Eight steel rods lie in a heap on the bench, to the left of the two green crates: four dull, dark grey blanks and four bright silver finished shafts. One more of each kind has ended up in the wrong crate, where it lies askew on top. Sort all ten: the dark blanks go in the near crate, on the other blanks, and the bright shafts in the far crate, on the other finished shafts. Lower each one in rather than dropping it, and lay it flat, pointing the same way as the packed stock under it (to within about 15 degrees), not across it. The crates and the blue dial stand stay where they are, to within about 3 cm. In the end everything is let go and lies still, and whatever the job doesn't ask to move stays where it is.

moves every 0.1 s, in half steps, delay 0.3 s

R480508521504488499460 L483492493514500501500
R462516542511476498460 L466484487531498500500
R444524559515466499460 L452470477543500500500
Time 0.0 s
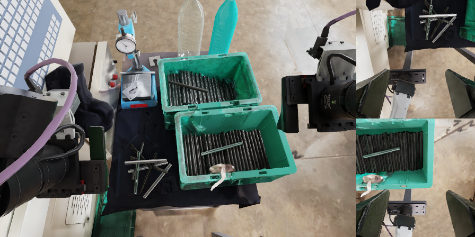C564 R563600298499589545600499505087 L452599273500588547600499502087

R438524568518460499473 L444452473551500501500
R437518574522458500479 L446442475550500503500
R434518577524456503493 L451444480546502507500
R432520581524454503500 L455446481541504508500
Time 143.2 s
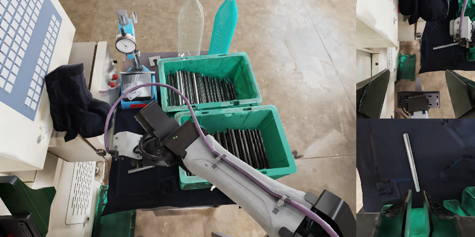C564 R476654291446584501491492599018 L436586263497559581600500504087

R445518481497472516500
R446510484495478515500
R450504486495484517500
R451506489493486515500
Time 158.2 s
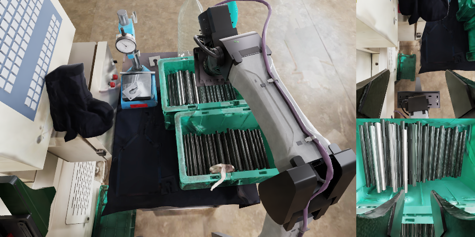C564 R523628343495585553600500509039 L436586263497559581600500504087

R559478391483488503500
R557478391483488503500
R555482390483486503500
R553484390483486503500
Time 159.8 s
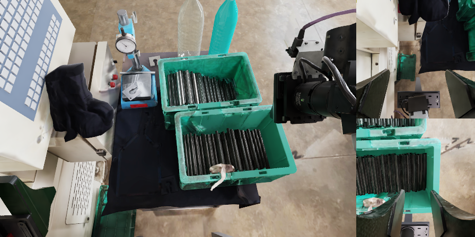C564 R559609309499583555600497506039 L436586263497559581600500504087

R486512469491494504500
R490504476495496503500
R496496487
R499496494
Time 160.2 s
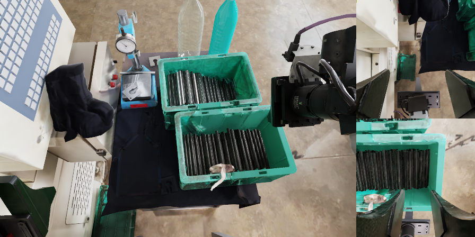C564 R557611306496586551600500508039 L436586263497559581600500504087

hold
hold
hold
hold
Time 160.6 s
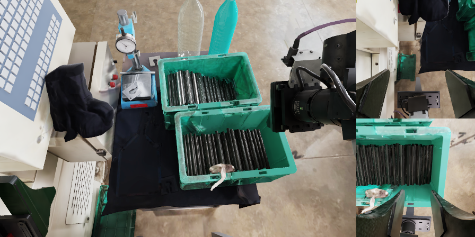C564 R556611304494586551600501509039 L436586263497559581600500504087

hold
hold
hold
hold
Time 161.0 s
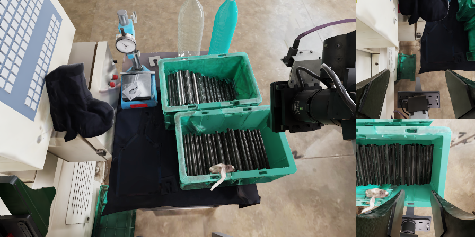C564 R556611304494586551600501509039 L436586263497559581600500504087

hold
hold
hold
hold
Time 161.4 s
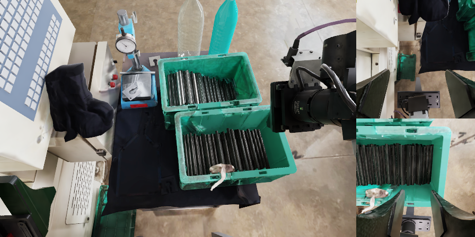C564 R556611304494586551600501509039 L436586263497559581600500504087

hold
hold
hold
hold
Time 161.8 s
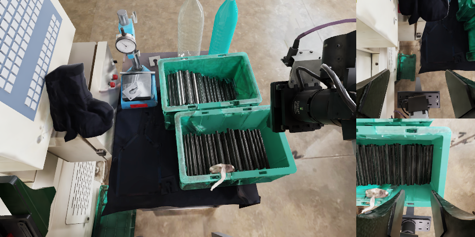C564 R556611304494586551600501509039 L436586263497559581600500504087

done
